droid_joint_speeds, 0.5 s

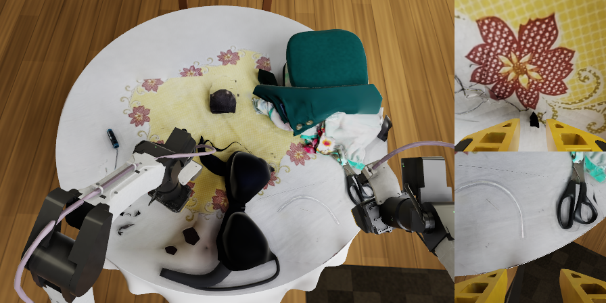R joints 4 74 59 -53 -8 -20, 286 -263 153, 36 18 -92, 43 -90 0, 39. L joints -22 113 74 -51 1 8, 326 175 20, 1 -1 -100, -50 -87 0, 18. Camera 32 34 904, 45 1 -90, 5 -100 1

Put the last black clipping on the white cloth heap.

[0.00, 0.00, 0.00, 0.00, 0.00, 0.00, 0.59, 0.00, 0.03, 0.03, -0.02, -0.01, -0.02, 0.86]
